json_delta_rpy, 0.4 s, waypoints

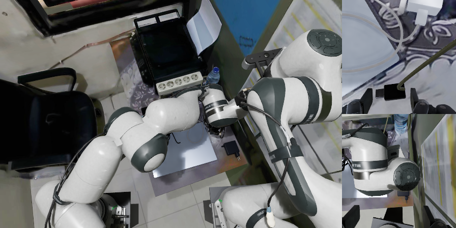R 314 -302 465, 13 2 -99, 18 -98 0, 89. L 383 -252 17, 7 21 -98, 95 -32 0, 57. Camera 12 -12 1135, 38 -2 -93, -6 -100 0

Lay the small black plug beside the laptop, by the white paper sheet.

{"right": {"position": {"x": 0.0, "y": 0.0, "z": -0.1}, "grip": 1.00}, "left": {"position": {"x": -2.4, "y": 3.5, "z": 49.2}, "rotation": {"roll": -5.1, "pitch": 1.9, "yaw": 0.0}}}
